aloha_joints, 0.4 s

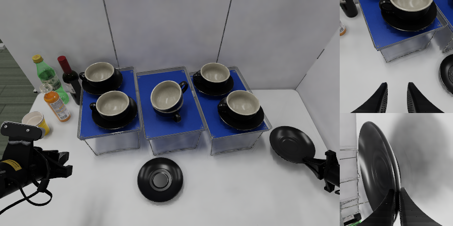R joints -54 114 -43 81 57 -62, 317 -451 62, 76 37 -53, -48 -24 -85, 4. L joints -1 46 -44 -9 50 13, 233 273 266, 65 -14 -75, -20 -98 1, 21. Camera 1 8 732, 61 0 -79, 0 -100 0
[-0.023, 0.796, -0.765, -0.158, 0.872, 0.223, 0.21, -0.945, 1.989, -0.757, 1.414, 0.994, -1.087, 0.04]

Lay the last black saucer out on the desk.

[-0.023, 0.796, -0.765, -0.158, 0.872, 0.223, 0.22, -0.998, 1.977, -0.726, 1.373, 1.012, -1.137, 0.00]
